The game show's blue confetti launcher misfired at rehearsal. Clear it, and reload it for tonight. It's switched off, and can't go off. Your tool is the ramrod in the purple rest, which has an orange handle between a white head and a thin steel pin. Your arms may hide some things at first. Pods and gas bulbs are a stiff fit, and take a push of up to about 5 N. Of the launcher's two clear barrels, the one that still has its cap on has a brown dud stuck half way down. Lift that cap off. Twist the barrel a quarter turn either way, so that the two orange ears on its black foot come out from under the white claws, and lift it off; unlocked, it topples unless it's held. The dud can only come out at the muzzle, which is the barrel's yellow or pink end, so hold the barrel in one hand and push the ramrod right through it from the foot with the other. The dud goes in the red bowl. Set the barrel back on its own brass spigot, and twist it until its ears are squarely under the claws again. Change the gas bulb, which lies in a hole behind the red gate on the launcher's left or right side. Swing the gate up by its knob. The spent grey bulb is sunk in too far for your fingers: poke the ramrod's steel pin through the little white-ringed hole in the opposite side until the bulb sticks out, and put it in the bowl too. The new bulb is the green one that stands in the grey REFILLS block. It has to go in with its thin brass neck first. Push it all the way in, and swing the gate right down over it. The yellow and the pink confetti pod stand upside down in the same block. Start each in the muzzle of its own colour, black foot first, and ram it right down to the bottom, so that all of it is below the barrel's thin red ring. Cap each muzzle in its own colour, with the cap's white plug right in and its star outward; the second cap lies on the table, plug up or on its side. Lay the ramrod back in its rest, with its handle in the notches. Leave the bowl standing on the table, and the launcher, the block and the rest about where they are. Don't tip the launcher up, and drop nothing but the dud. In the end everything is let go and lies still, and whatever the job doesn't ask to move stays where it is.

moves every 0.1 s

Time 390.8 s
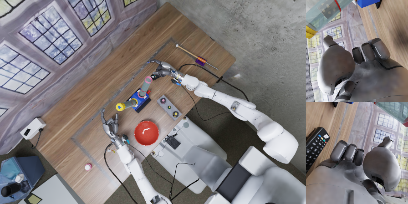C580 R496740343407486466536455419094e628721277 L437743274531491595417546532096e512721148

R500503498503498497460 L505496496498502503474
R500506495507497495460 L510491493496504507474
R500509493511494492460 L515488489494507510491
R499511491513493491460 L518487486493508512500
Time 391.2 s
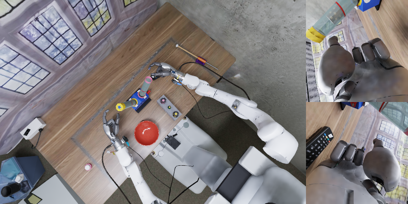C580 R496743340408495461538459417039e629720279 L441739272536497593415541534069e511719143

R500512492514493490470 L518483487492509513500
R499512490514493490493 L517482488491509514500
R499512490514492489500 L515480490491509514500
R499511490514492489500 L513479492491509514500
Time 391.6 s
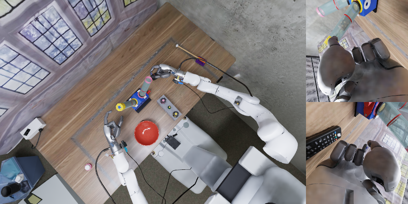C580 R496749337413517453541471414006e631716284 L447732268546516587413529541069e506713133

R499510490514492490500 L512478495491509514500
R498511490514493490500 L510476496492510515500
R498512489514493490500 L506474499492510515500
R498510489514492490500 L501471502492509515500
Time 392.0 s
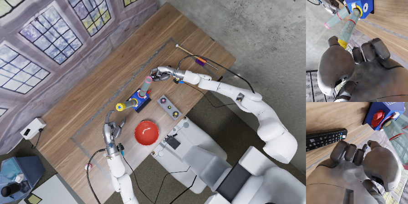C580 R496755332424542450547484414006e633712288 L452724267553539576415517550069e499703128

R499510490514492490500 L499470505493509515500
R499509490514493490500 L498470507493509516500
R498510489514493490500 L495473509493509515500
R497510488514492490500 L494474511493509515500
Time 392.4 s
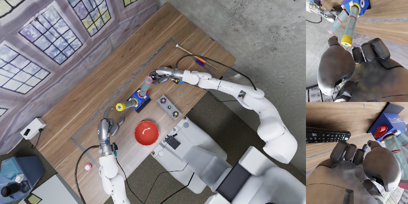C580 R496760329437562454554493416006e633709292 L452715269552557563420506560069e492696129

R498510489514492490500 L492478510494507512500
R498510489514492490500 L491481509496505509500
R498510489514492490500 L494490505498503505500
R498509488514492490500 L497494503
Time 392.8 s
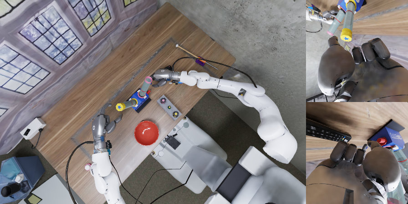C580 R496765325450577461562500421006e633706295 L449710271549566557423502564069e487692133

R498508489513493491500 L500498502
R497507490511494492500
R498504493506497495500
R498503495505497496500
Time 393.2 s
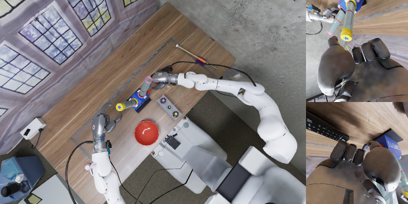C580 R496769322462588471568505427006e631704296 L449710272550566557424502565069e487692134

R500504496506497496500
R499503496505497497500
R499503496504497497500
R499504496505497496500
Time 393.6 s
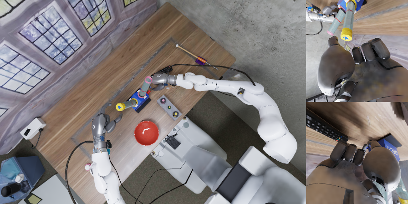C580 R496770320467591475571506430006e631704297 L449710272550566557424502565069e487692134

R499503496505497496500
R498502495505497497500
R498500497503499498500
R498499498
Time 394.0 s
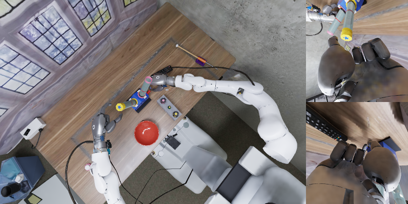C580 R496772319472594480573507432006e630704297 L449710272550566557424502565069e487692134

R499499499
hold
hold
R492499493 L503505504
R484498487 L506511507
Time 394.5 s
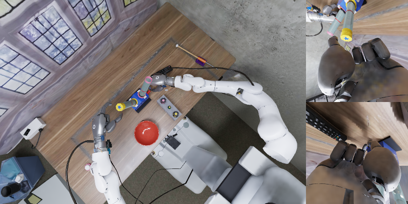C580 R494772318472594480573507432006e628704297 L450711273549566557424501565069e487693135

R482492483 L509513510
R484488486 L509513510
R486479497 L509511509
R482469502 L508509508
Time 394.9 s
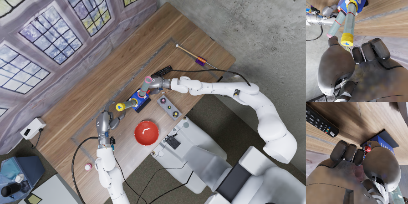C580 R489768314474594480573506432006e624705297 L453715276549566557424501565069e488695137

R481471515 L505505505500500499460
R480477520 L503502502500500499460
R481488521 L500499500500500500460
R484495521 L500499500500500500464
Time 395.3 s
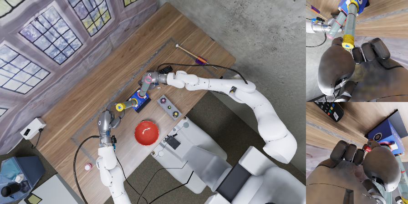C580 R482761320472594480574507433006e619702299 L454716277550566557424502565039e488696137

R498498515 L500499500500500500464
R510498511 L500500500500500500464
R513497510 L498492498
R511499508 L496486496
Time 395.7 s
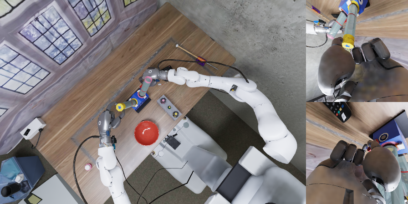C580 R484760325472594480573507432006e619701300 L454716277551565556424503565039e488696137

R506500505 L494486496
R505500504 L494487496
R504500504 L496490496
R505500505 L495489497
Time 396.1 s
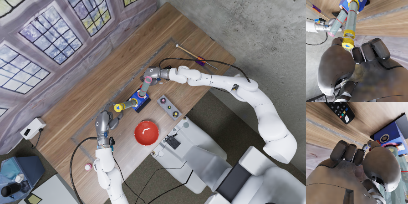C580 R486759326472594480573507432006e621700301 L453711275550565556424502565039e487694136

R504500503 L496491497
R504500504 L497494498
R504500504 L498497499
R505500505 L498498499
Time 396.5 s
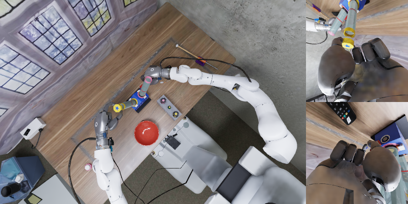C580 R487759328472594480573507433006e622700301 L452710275550565556424502565039e487693136

R506500506 L498498499
R504501504 L498498499
R502501502 L499498500
hold
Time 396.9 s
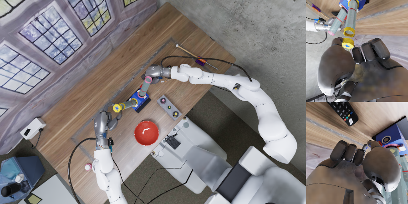C580 R488759329472594480573507432006e623699301 L452709275550566557424502565039e487693135

hold
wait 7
R505497507500505500536 L495501490498499502490
R511494514500509500536 L491502480497499505490
R515492518500512499519 L489507473495499507490
